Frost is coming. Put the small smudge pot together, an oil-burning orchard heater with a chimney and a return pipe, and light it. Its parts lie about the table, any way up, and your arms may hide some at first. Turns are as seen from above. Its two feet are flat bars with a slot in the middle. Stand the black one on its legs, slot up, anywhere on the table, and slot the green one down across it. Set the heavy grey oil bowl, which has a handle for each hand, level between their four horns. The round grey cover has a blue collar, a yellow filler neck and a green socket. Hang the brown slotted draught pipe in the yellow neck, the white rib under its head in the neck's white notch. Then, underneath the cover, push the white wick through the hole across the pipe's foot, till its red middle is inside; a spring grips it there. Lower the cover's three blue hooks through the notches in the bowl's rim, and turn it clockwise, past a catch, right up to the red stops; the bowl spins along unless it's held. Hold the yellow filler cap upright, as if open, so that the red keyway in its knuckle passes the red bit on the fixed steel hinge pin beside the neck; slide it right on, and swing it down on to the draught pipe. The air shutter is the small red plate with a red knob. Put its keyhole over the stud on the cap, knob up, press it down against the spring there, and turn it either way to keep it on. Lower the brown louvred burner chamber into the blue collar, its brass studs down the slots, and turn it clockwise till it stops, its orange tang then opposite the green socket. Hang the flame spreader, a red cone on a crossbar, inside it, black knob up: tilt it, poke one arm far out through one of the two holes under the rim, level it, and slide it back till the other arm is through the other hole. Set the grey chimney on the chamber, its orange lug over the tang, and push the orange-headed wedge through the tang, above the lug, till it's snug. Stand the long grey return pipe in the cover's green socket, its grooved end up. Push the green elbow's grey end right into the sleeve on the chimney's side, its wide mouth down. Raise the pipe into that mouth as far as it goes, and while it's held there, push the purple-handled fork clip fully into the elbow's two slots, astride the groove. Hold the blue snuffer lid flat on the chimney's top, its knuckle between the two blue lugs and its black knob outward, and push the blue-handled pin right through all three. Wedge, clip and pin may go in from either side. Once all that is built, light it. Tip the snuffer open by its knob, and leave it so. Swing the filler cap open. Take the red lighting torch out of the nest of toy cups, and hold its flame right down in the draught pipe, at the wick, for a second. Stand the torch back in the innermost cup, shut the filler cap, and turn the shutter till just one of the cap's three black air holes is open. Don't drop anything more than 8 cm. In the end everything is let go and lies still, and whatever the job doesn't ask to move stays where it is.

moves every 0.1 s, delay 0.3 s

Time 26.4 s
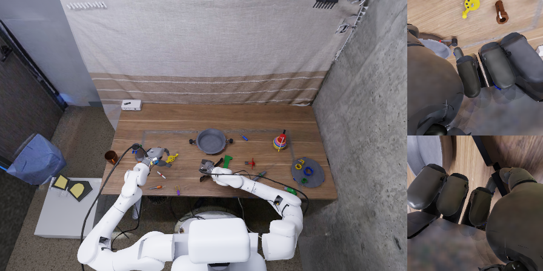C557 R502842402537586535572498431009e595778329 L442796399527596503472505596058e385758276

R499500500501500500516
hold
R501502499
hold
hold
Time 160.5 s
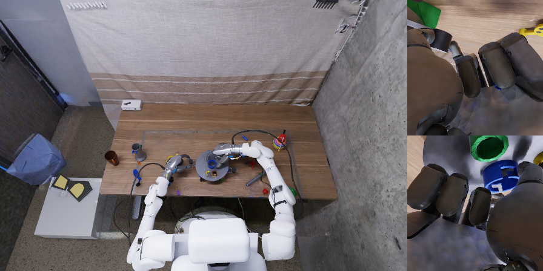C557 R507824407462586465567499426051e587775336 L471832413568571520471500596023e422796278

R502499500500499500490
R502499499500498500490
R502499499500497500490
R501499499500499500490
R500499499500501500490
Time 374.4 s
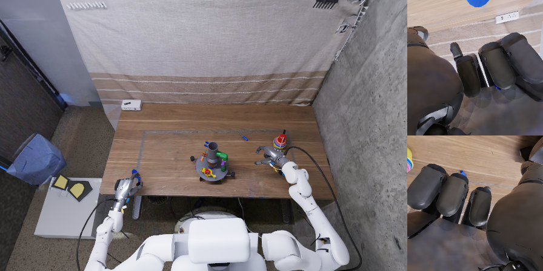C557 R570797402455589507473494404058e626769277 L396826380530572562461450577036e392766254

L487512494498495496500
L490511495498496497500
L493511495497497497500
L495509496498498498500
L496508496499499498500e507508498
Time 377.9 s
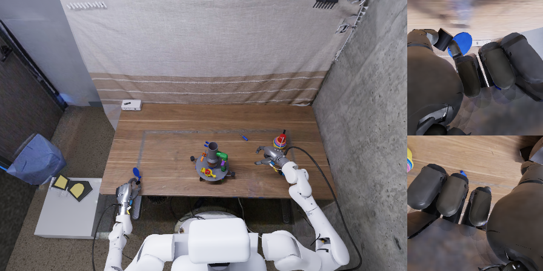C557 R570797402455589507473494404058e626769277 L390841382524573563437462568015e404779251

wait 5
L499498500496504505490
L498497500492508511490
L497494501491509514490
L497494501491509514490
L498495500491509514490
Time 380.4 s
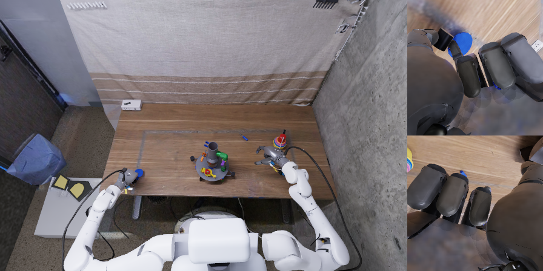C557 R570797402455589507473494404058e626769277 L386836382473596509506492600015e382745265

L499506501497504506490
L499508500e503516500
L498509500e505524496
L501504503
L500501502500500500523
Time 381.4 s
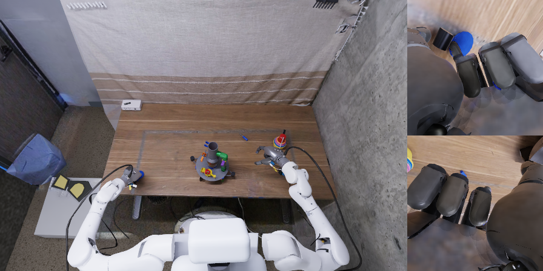C557 R570797402455589507473494404058e626769277 L386838383459591503518505598031e382748271

hold
hold
hold
hold
hold
hold
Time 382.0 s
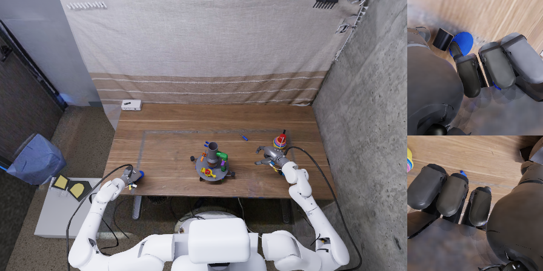C557 R570797402455589507473494404058e626769277 L386838383459591503518505598032e382749270

L505487499501499500500
L511474499
L512474500504493495506
L507482499507487492506e510522473
L502493496507485490505e513526471
L501496497507485490500
L499498498507484490500
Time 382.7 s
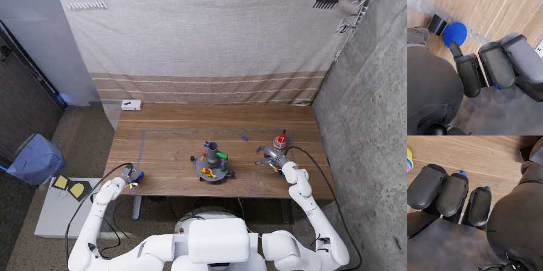C557 R570797402455589507473494404058e626769277 L389831383462593503511501599035e384751265

L500499497507485490500
L500500497507485490500
L500499497507485490500
L500500497507485490506
L501501497507485490506
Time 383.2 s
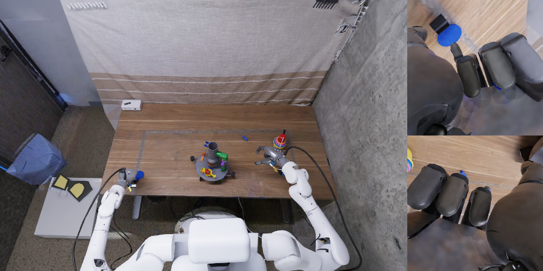C557 R570797402455589507473494404058e626769277 L388830381477597507482489598039e391763253

L501501497507485490500
L501500498507485490500
L501499498507485490500
L501499499507485490500
L501499499507485490500
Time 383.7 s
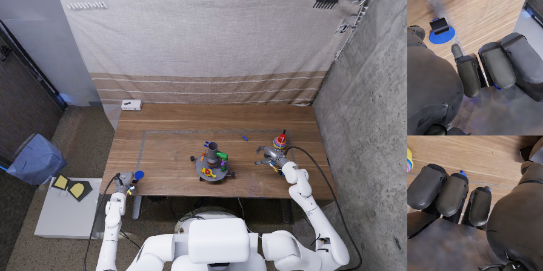C557 R570797402455589507473494404058e626769277 L386830380490598514454483587044e401772245

L501499499508485490500
L501498499508485491500
L500499499507485491500
L501498500507485490500
L500498500507485490500
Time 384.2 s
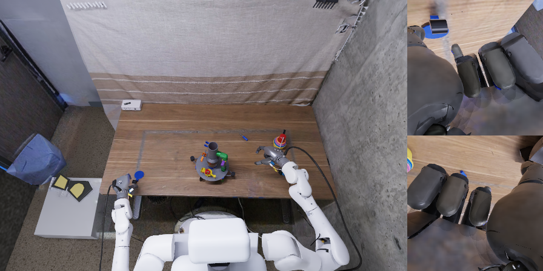C557 R570797402455589507473494404058e626769277 L385830378501597526429482569044e414781240

L500498500508485490500e525513501
L500498500508485491500
L501500499507485490500
L501499499507485490500
L500498500507485490500
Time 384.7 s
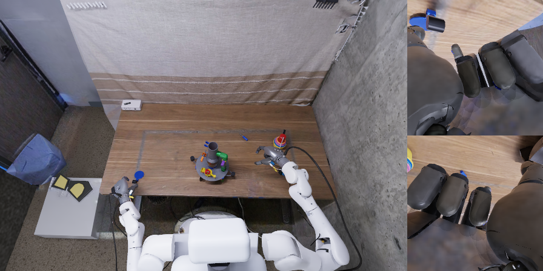C557 R570797402455589507473494404058e626769277 L384830377507592539411488545044e428788240

L500498500508485490500
L501498501505491494500
L502499501502497498500
L500497501
hold
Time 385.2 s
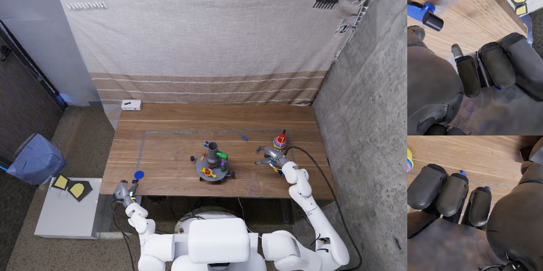C557 R570797402455589507473494404058e626769277 L384830376510585551402499520044e441794244

hold
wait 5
L501509506
L502517512
L505520513499500500494
L505518512499500500494
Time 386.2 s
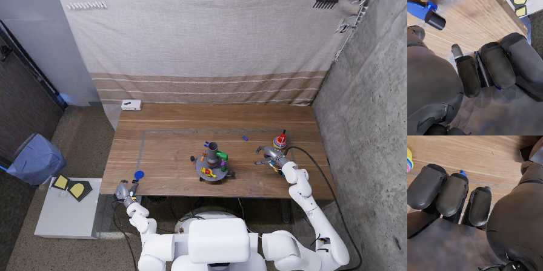C557 R570797402455589507473494404058e626769277 L384830377509584553402499518044e443795245

L504514510500500499495
L503512508
L502507504500500499463
L502504502500500500464
L501502501500500500484
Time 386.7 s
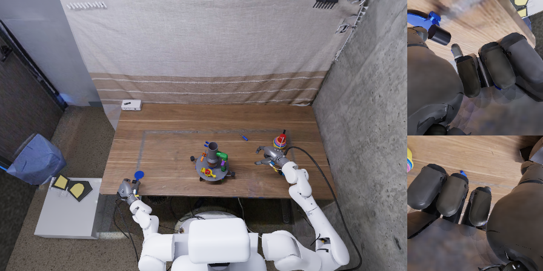C557 R570797402455589507473494404058e626769277 L385838382509585553402499518038e443797250

L501502500500501500484
L501502500500501499484
L501492499
L500481499
L499473500
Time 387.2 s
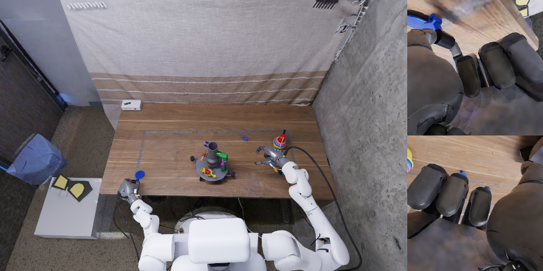C557 R570797402455589507473494404058e626769277 L385839383509584553402499518019e443797251

L500472501
L499483500
L500493501
hold
hold
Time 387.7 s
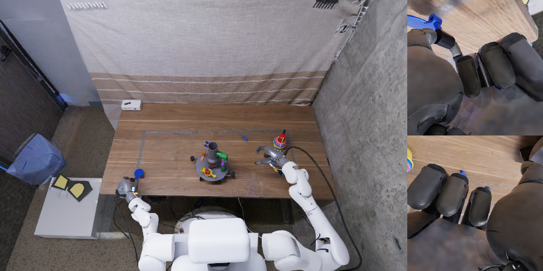C557 R570797402455589507473494404058e626769277 L385830383510584553402500518019e442797251

hold
L515485510502506498490
L531470520504513495490
L537460526506516494490
L535459525506515495490
L535458525506515495490
L537457525506515495490
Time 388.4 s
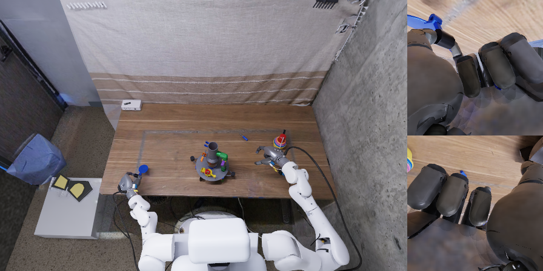C557 R570797402455589507473494404058e626769277 L394823388520582553405505529019e439796251

L536456523506516496490
L537455521506516496490
L536455519505516496490
L537455519505516497490e479498525
L538455518506516498490
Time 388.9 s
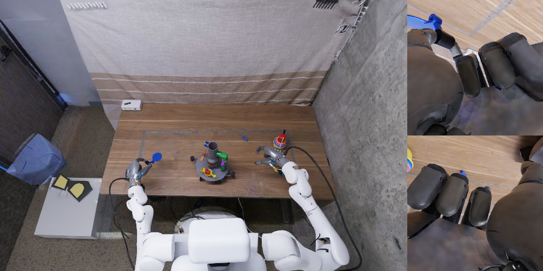C557 R570797402455589507473494404058e626769277 L413804400543574551417510555019e431796257

L539455516505517498490
L541456514505518498490
L541456514505518499490
L542459512504519499490
L543458510504520499490
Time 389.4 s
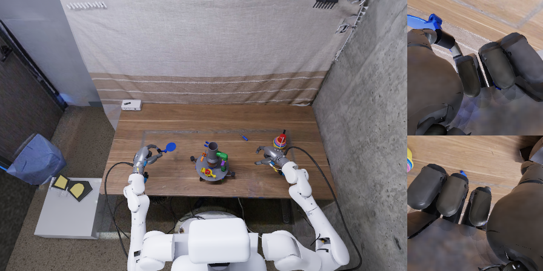C557 R570797402455589507473494404058e626769277 L433783408562568540438510578019e423795269

L541461509504520500490
L541463507504520501490
L540467505504520502490
L539470504504520502490e489481541
L536476503503519503490e491481538
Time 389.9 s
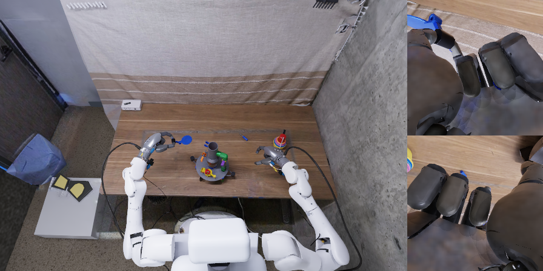C557 R570797402455589507473494404058e626769277 L454765412573565520469506595019e416791288

L534481502503518504490
L523486502502512502490
L522489501502512502490
L527492499502516504490
L520493500501512503490
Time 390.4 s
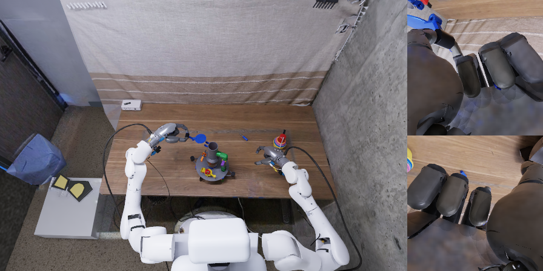C557 R570797402455589507473494404058e626769277 L473754414573568498501501600019e412784306

L517496501501510503490
L518500499502512504490
L520500499502512504490
L511498501501507502490
L507502500500504500490e496492505
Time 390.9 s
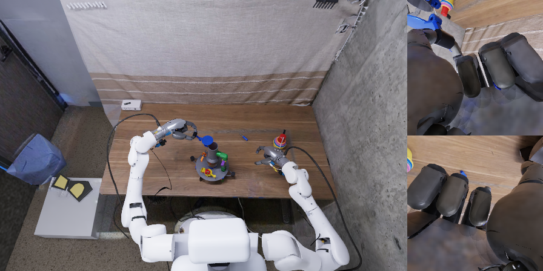C557 R570797402455589507473494404058e626769277 L483752413567572484523500597019e413778317

L505506500500503500490e495494502
L504510500500503502490
L504507500500503501490
L504505500501503501490
L504505500
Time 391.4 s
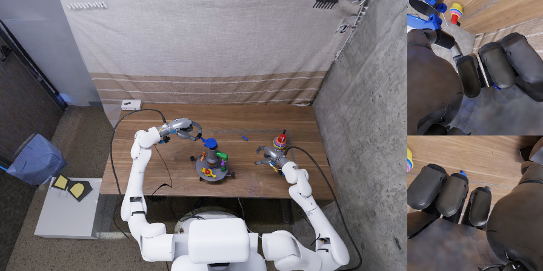C557 R570797402455589507473494404058e626769277 L487754413563575478533500594019e413774322

L505505499500503500490
L504504500
L502501500e496496501
Le495496500
hold
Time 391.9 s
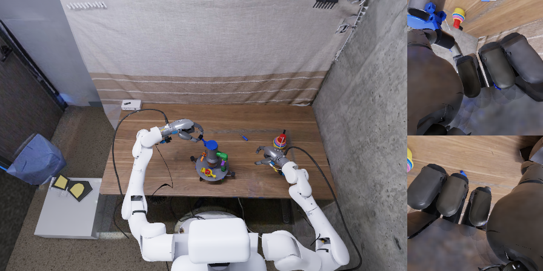C557 R570797402455589507473494404058e626769277 L489758413560576476537500593019e413774323

hold
hold
hold
R500509512501503501486
R500517524502507501486
R500524529501509502495
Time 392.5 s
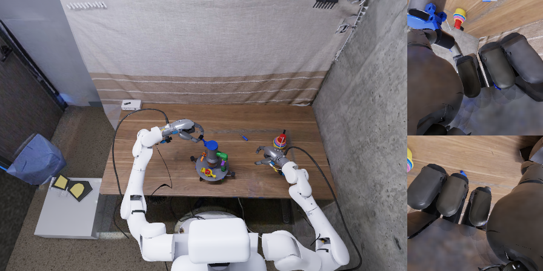C557 R570797402455589507473494404058e626769278 L489758413560576475538500593019e412773323

R498517518500506501500
R498517518500506501492
R499518526502508501492
R499523529501509502500
R498517518500505501500
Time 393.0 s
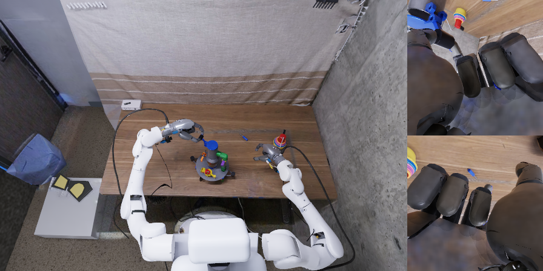C557 R570804412455588515462497407044e623773284 L489758413561576475538500593019e412773324

R498516519500505501500
R500518526501508501500
R499523529501509502500
R498517519501506501500
R499517519501506501500
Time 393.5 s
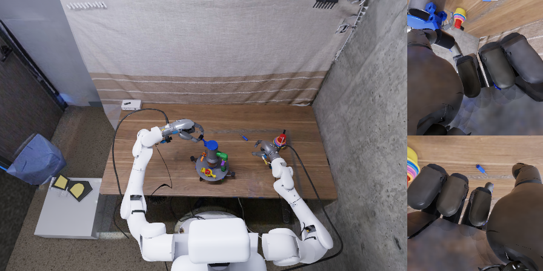C557 R571812425456587523451498413038e617779292 L489758413561576475538500593019e412773324

R501519526501508501500
R500523529501509501500
R499516519500506501500
R499516519500506501500
R502518527501508501500
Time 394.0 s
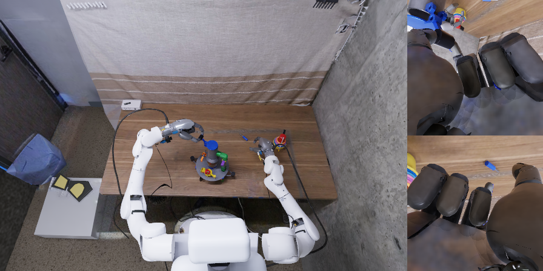C557 R570821437458585532439500421038e608786301 L489758413561576475538500593019e412773324

R500522528501509501500
R501517519501506500500
R501514515500505500500
R502512516500505501500
R500511515501504501500
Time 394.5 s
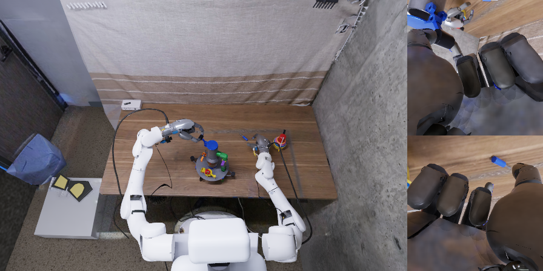C557 R570829449461583539429500429038e597789310 L489758413561576475538500593019e412773324

R501509512501504500500
R501508509500503500500
R501506507500502500500
R502505507500502500500
R500506506
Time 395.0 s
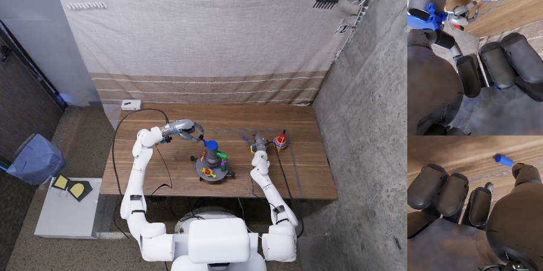C557 R570834456463582543424500435038e590790316 L489758413561576475538500593019e412773324

R499505506500502500500
R500505506
R500504504500501501500
R501502501
hold
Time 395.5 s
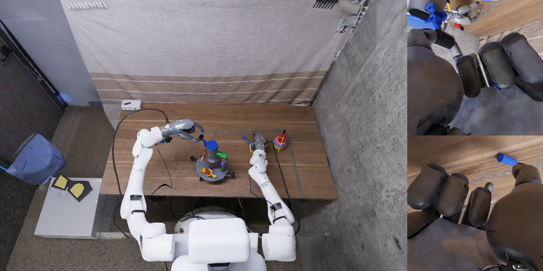C557 R570837459464582544422500437038e586789319 L489758413561576475538500593019e412773324

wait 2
R497508505500502500494
R494515509500502500494
R493516508
R497513506500501499500
R497510506
